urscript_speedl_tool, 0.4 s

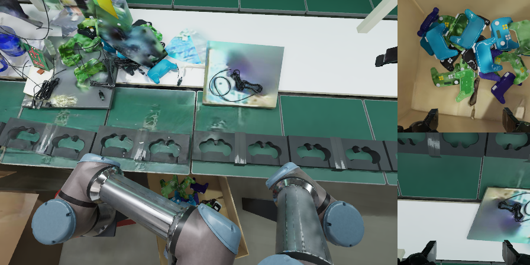R 464 327 292, 1 87 50, -100 0 1, 88. L 51 1113 -126, 0 100 0, -37 0 93, 87. Camera 1507, 0 94 33, 100 -1 0

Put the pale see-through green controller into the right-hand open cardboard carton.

speedl(in_tool([0.000, 0.000, 0.000, 0.00, 0.00, 0.00]), a=5) # right
rq_move(0) # right
speedl(in_tool([0.001, 0.000, -0.072, 0.00, 0.00, 0.00]), a=5) # left
rq_move(1) # left
